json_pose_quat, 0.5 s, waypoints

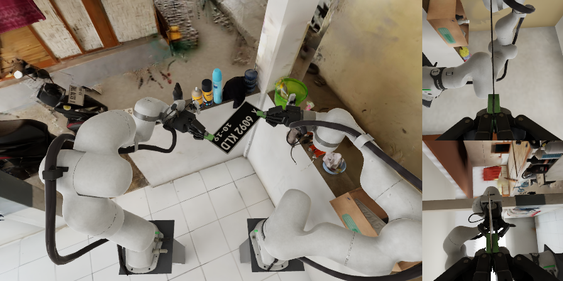R 436 -243 390, 21 98 0, 0 0 -100, 4. L 327 -29 385, -53 -85 0, -1 1 100, 4. Camera -138 -30 1186, 49 0 -87, -2 -100 -1
{"right": {"position": [0.436, -0.243, 0.390], "rotation": [0.702, -0.704, 0.074, -0.074], "gripper": 0.004}, "left": {"position": [0.327, -0.029, 0.385], "rotation": [0.682, 0.677, -0.200, -0.191], "gripper": 0.004}}

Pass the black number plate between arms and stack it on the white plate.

{"right": {"position": [0.435, -0.243, 0.391], "rotation": [0.703, -0.704, 0.073, -0.073], "gripper": 0.000}, "left": {"position": [0.327, -0.028, 0.386], "rotation": [0.682, 0.679, -0.197, -0.189], "gripper": 0.000}}
